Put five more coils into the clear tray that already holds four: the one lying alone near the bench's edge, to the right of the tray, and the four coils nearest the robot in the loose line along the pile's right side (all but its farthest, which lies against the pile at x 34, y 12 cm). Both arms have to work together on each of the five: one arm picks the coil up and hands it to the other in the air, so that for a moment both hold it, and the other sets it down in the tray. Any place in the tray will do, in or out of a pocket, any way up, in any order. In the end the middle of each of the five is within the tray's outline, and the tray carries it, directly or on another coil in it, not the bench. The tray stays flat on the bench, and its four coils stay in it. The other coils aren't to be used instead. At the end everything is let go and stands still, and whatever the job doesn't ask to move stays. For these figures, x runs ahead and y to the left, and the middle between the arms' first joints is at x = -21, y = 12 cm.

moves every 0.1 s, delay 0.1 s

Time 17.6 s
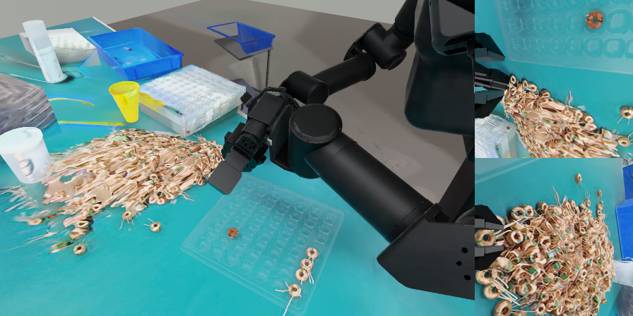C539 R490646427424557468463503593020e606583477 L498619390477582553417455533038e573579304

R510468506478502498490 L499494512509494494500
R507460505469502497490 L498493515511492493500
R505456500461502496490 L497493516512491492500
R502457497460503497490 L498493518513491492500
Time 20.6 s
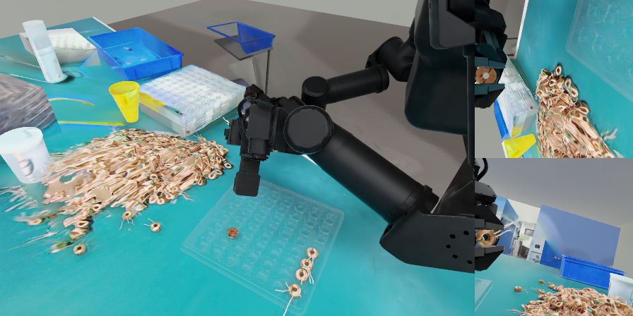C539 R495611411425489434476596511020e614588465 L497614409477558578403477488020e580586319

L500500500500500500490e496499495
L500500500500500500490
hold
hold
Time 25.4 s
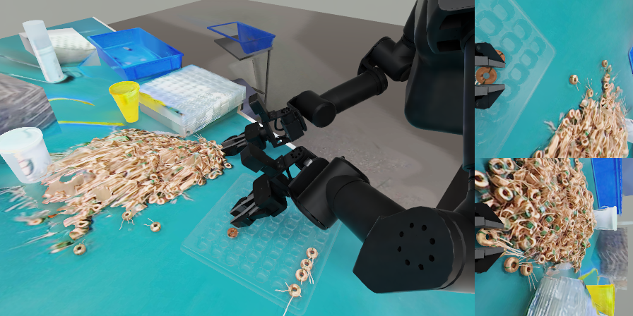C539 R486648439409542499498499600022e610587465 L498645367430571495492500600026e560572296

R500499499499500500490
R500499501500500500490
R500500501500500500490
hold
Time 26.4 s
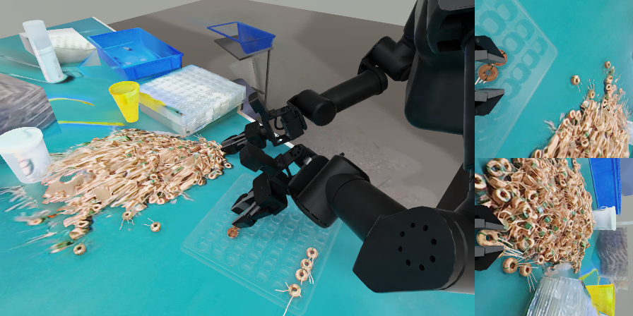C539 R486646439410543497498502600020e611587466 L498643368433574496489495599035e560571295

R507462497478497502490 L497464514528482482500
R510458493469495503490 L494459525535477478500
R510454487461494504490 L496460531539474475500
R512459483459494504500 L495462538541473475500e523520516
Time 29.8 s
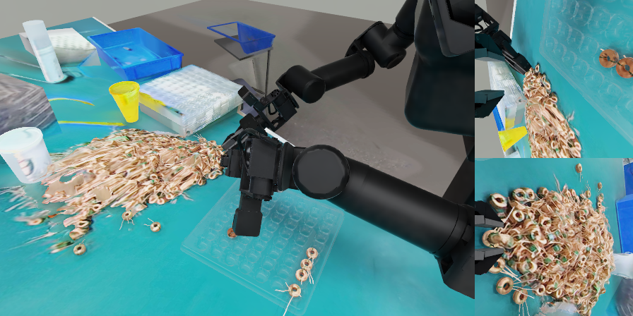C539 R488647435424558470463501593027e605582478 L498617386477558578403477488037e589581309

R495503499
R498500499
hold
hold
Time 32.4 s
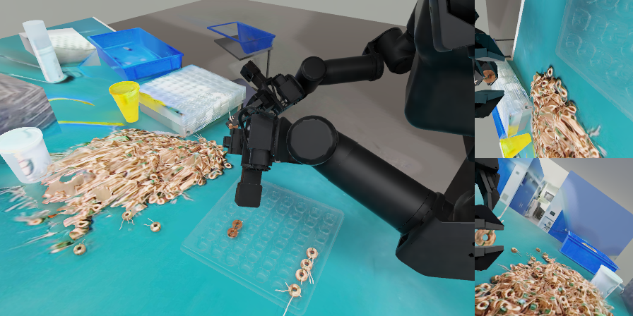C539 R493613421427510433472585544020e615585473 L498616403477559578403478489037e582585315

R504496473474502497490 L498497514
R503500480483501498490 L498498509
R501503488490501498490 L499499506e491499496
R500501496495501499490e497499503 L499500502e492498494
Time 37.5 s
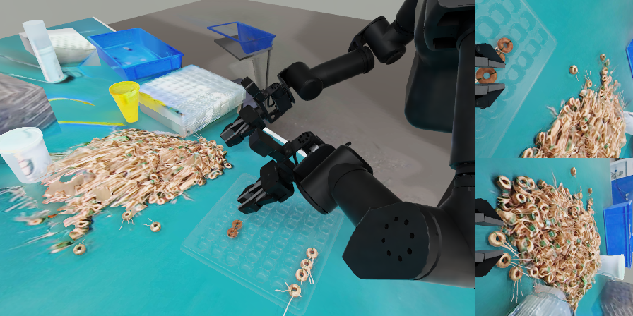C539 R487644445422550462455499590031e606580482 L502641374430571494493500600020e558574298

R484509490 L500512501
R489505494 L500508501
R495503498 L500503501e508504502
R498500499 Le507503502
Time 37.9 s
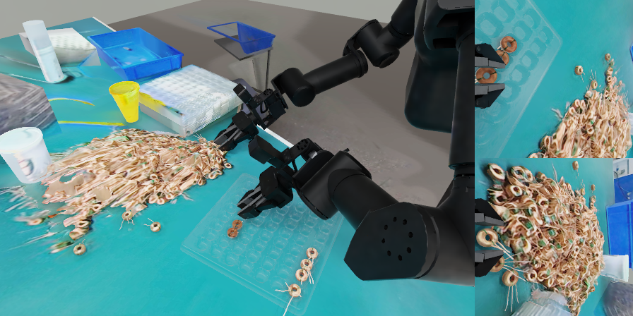C539 R482648442422550462456499590031e601581478 L502645373430571494493501600020e559575300

hold
hold
hold
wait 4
R500500499500500499478 L500500501501500500514
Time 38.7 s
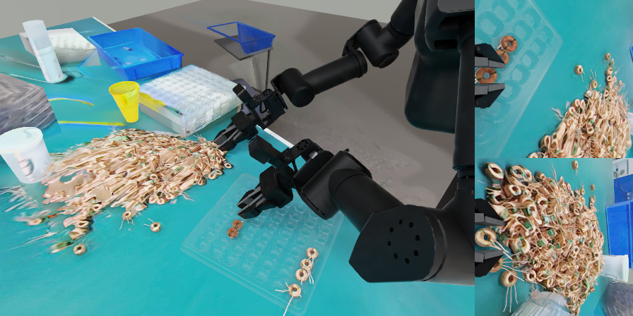C539 R481648442422550462455499590031e600581477 L502645374430571494493501600020e561575300

R500500499500500499478 L500500501501500500513
R500500500500501500486 L500500500500499500510
R500500500500501500490
R501500499500500500491
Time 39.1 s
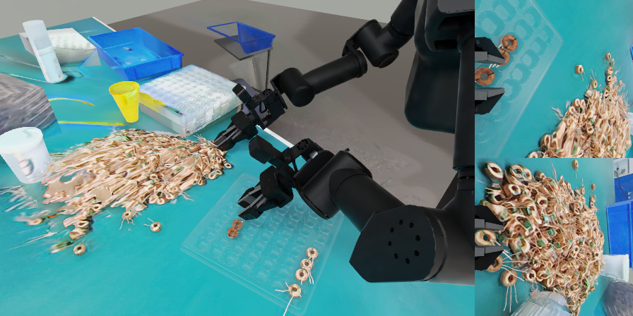C539 R481648442422550462456499590019e600581477 L502645374430571495492500600031e561575300

R500500500500500500491
hold
hold
R502495501499500500490 L499494499504497497506
R503490501 L499488499508494494506
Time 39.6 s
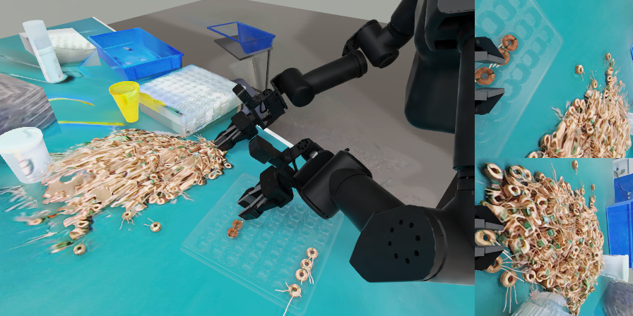C539 R481647442422550462456500590019e601581478 L502645374431572495491499600033e561575300

R505481502493501499490 L497477503517489489505
R506473501487501498490 L497471506523485485500
R508466498479502497490 L494465512529481482500
R510462493473503496490 L494465517533479479500e511498495
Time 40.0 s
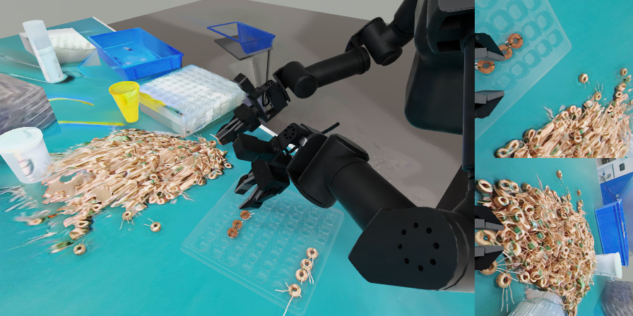C539 R484639441423546455457515589019e605581481 L501636376446584505470476592038e561572296

R512462486468503496490 L492466522534478479500e516506503
R513462481465504496490 L493470525534477478500
R513467475464504495490 L494474529533477478500
R513470470463503495490 L493476531533477478500
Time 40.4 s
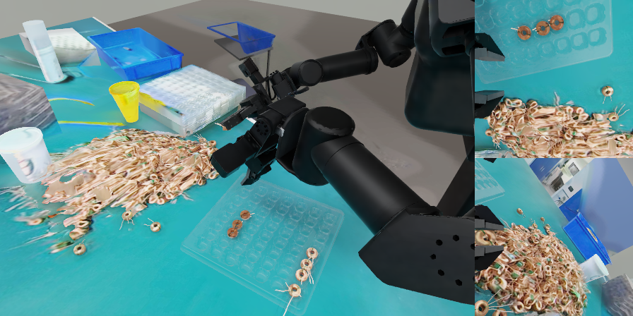C539 R489622434423525441464559572019e612583479 L499624386469588535432454557038e566575299

R513476466463503494490e515514466 L495480535534477478500
R512480463463504494490e514513461 L495483537534477478500e533526547
R509488465468504495490 L498490533529480480500e530521545
R507496469475503496490 L498494528524483483500
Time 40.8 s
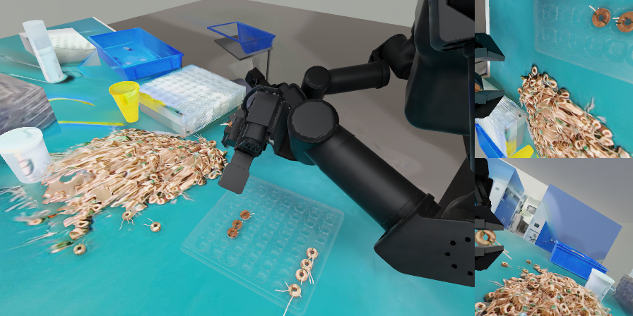C539 R494612419422498438472591532019e617587467 L498616401479571568407463509038e576584313

R504500480483502497490 L499497518515489489500
R502502487490501498490 L500499511509494494500
R500502495496501499490e498499503 L500500505504497497500e497499497
Re498499507 Le494498492
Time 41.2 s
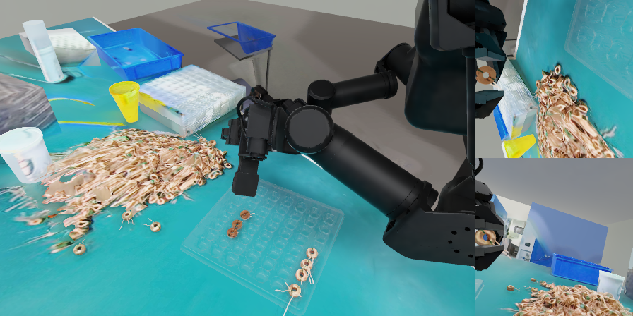C539 R495611412420488441477597512019e619589459 L497614408477559578403477489038e582587323

hold
L501498502
L501498502
L501499502
hold
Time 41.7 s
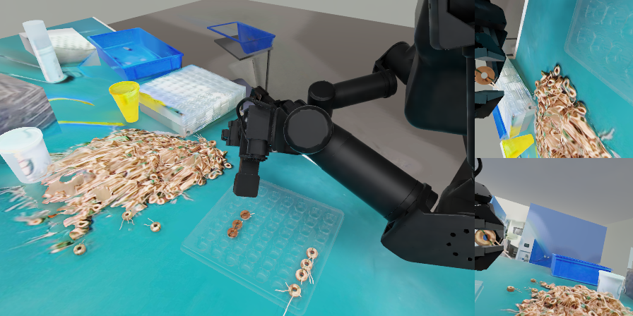C539 R495611411420488442477597512019e618589460 L497615408477559578403478488038e581587321

hold
hold
hold
L500499501500501500471
L500499501500501500471
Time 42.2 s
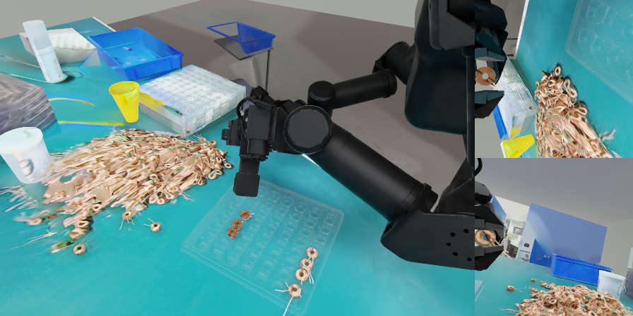C539 R495611411420488441477597512019e618589460 L497614409477559578403478489034e581587321

L500500501500500500481
L500500501500500500491e496498494
L500500500500500500491e495498494
L500499500500500500491
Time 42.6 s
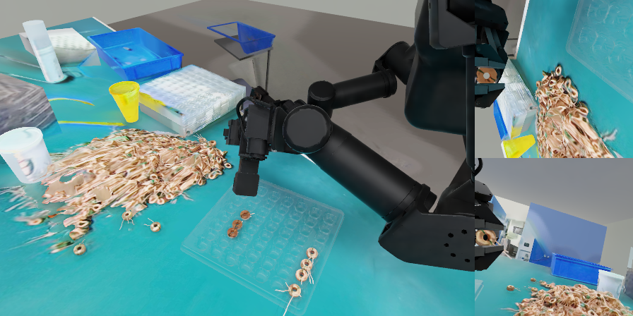C539 R495612412420488442477597512019e618589461 L497614409477558578403478489020e580587320

hold
hold
hold
hold
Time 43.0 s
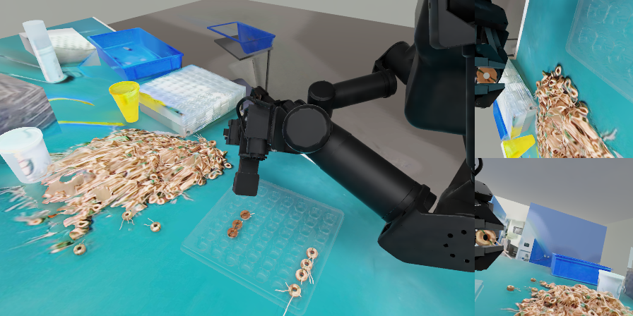C539 R495611411420488442477597512019e618589461 L497614409477559578403478489020e579587320

R500500500500499501514
R500500500500499501511
R500501500500500500507
hold
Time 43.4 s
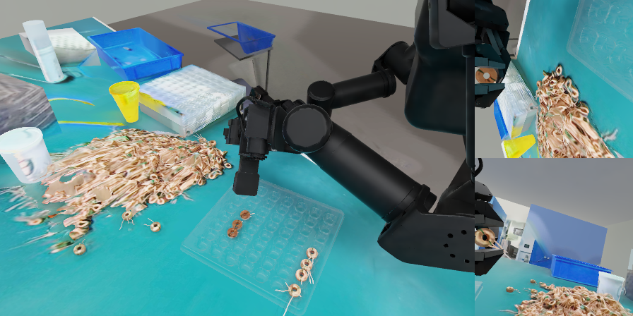C539 R495611412420487441476596512029e618589461 L497614409477558578403478489020e579587319

hold
hold
R499500508506499501500 L500502493494504504490
R498499517511498502500 L500503486489507507490
R494502532520495504500 L502506477480513514490
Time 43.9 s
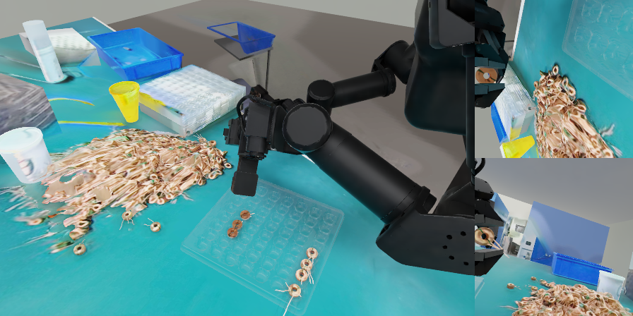C539 R495612413421490440476596516029e617588463 L497615407478562575404474493020e577585316

R491506541528493505500 L504510471472519520490
R486512548535493507500 L507515468465525524490
R484518547539491508500 L509519468461527526490
R483525545540490508500 L512523472460528527490
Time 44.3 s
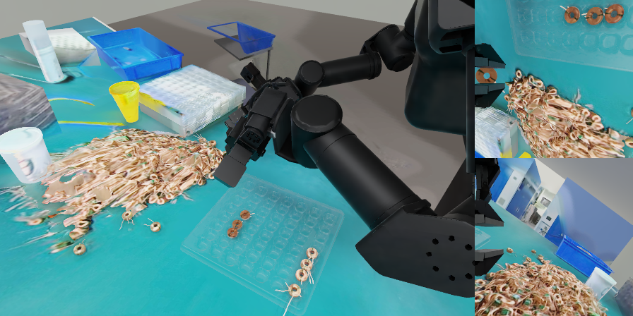C539 R491617429427512432465577552029e612583478 L498620394473583548420453536020e566578303

R482528544540491508500 L515526476459528527490e483490492
R482533538540491508500 L516532479459528526490e494500502
R482537534540490507500 L516535481459527525490
R485536522533492506500 L513533486465523522490
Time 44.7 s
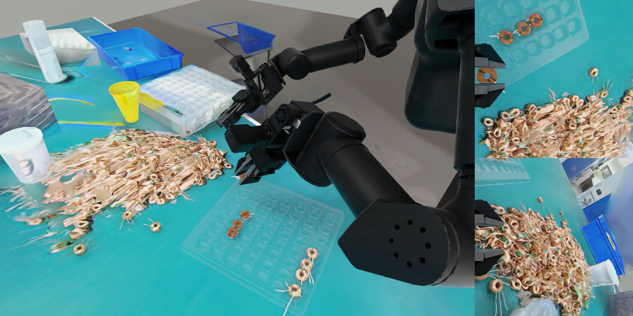C539 R484631447433544440448530580029e602576487 L502630383448585510464468588020e558574299

R486532513526494505500 L511530493471519518490
R492524502515496502500 L507521497481512511490
R494514499506498501500 L504514500489507506490e513509508
R497506500 L500505500495503503490e512506505
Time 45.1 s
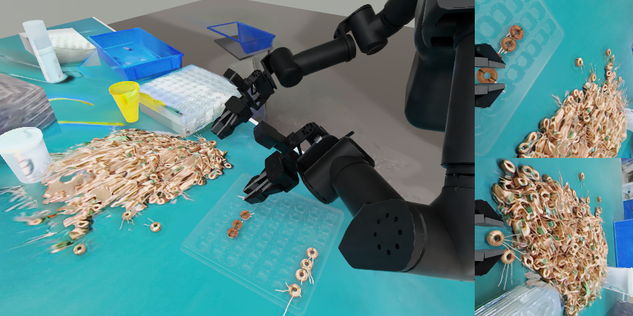C539 R480643452434557451441501581029e594574487 L505639381430572496492497600020e559576302

L502504498
hold
hold
hold
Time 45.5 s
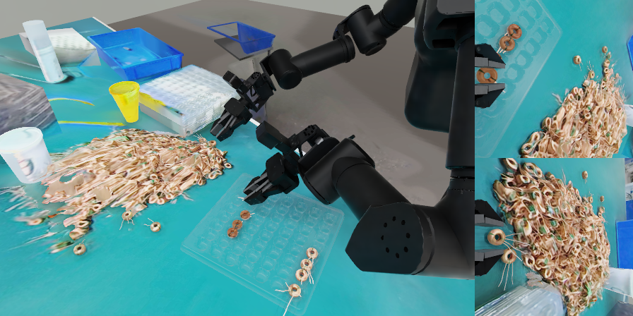C539 R479644452434558452441500580029e593574485 L505640381430571495493500600020e561578303

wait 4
R494505495 L500506500
R487511490 L501512500
R488510488 L501511500
R492507493 L501508500e511504504
R496503498 L501503501e510503503
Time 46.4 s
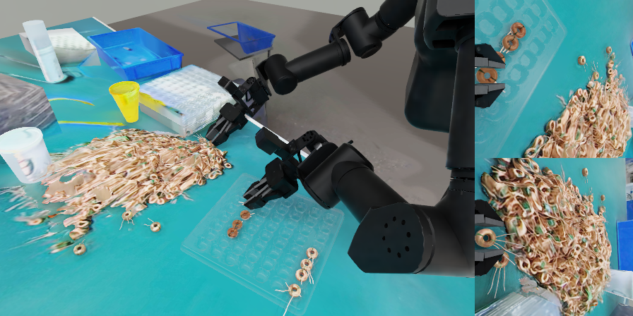C539 R475647448434557451441500580029e588575481 L505644381430571495493500600020e562579304

R499501499
hold
hold
hold
R500500499500500500480 L500500500500499501514
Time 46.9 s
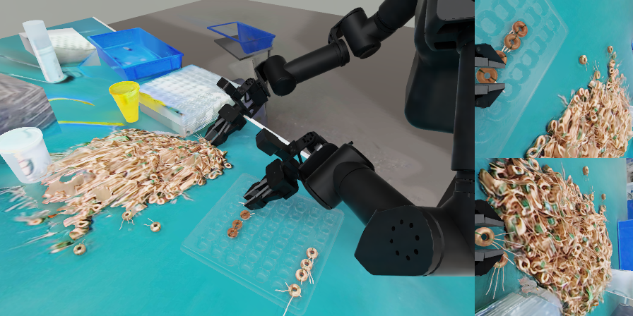C539 R475648448434557452441500580029e587575480 L506645381430571495493500600020e565579305

R500500499500500500480 L500500500500499500514
R500500499500500500487 L500500500500500500510
R500500499500500500490 L499499500
R500500499500500500490 L499499500
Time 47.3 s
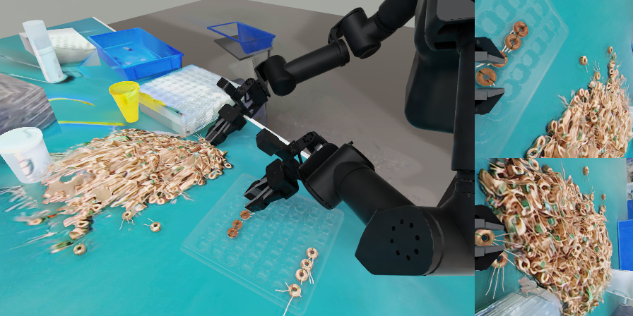C539 R475648448434557451441500580020e587575480 L506645381430571494492500600031e565580305

R500500499500500500490
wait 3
R502495501 L500494500504497497507
R503489501499501500490 L500489499509494494507
R506478501492502498490 L496479500517489489505
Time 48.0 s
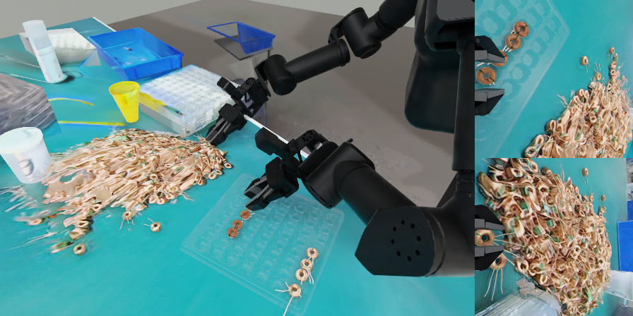C539 R475646448434558451441500580020e588575481 L506643381432573496490496599035e565579304

R509470499486502497490 L495473501523485484500
R511464495479504496490 L490466506529480481500e512496492
R514461488473506494490 L489466510532478479500e516500497
R517462480468506493490 L487467513534476478500
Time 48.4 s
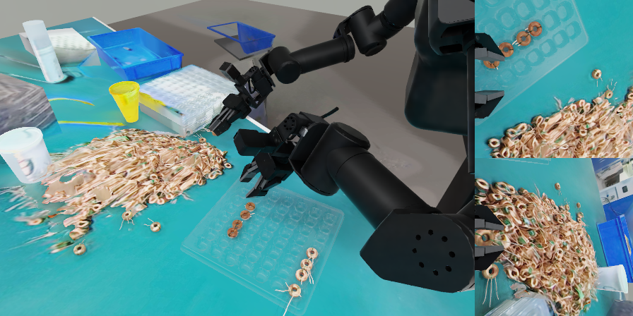C539 R479634445435548441445524580020e595575485 L504633383452587512462467587038e567577301

R519462474465507493490 L486469516533477478500
R520468469464507492490 L487472521533477478500
R520472465464507491490 L488475524534476478500
R519477460463507491490e525521465 L490480528534476478500
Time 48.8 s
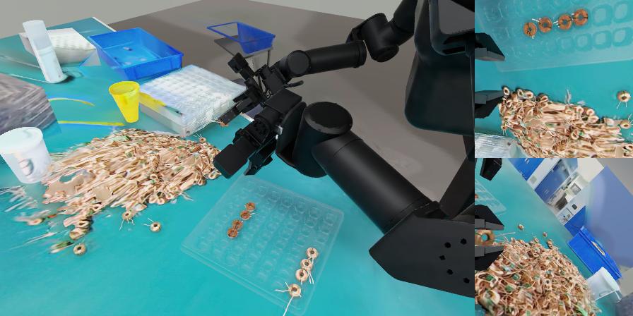C539 R487618433433522429458568561020e605580482 L500621392473586544424453546038e572580306

R518480458463507492490e525521458 L491483531533477477500
R515488461468507492490 L494490529528480480500e521516541
R511496466474505493490 L494493526523483484500
R506499478483503496490 L498497517515489489500
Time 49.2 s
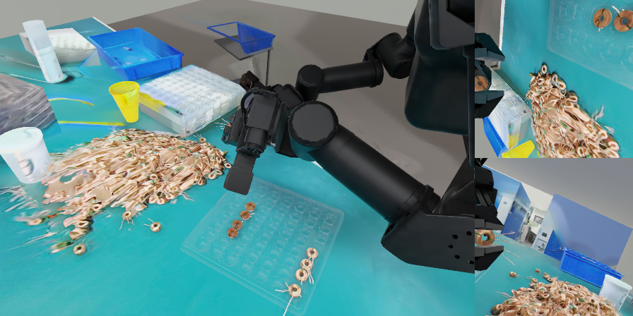C539 R494611416428496431472593523020e613587468 L498615405479566572405469500038e581586320

R503502488490503498490 L498499510509493494500e500501502
R500501497496502499490e501500501 L499500504504497497500e495499493
Re499499506 L501502501
R499500502
